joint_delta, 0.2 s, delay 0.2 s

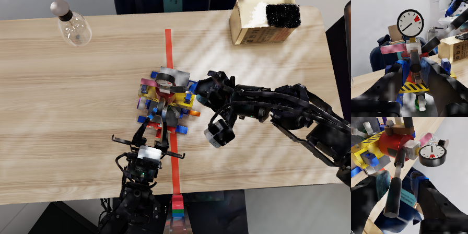R joints 52 59 -67 104 -34 27 22, 319 -55 243, 37 72 -59, 30 50 81, 25. L joints 14 -15 34 91 0 22 -29, 289 27 209, 93 -31 18, -28 -94 -18, 12. Camera 154 1 750, 22 -2 -98, -5 -100 1

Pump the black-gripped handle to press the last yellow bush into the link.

R517464497389481456562500 L453519498471496483531488
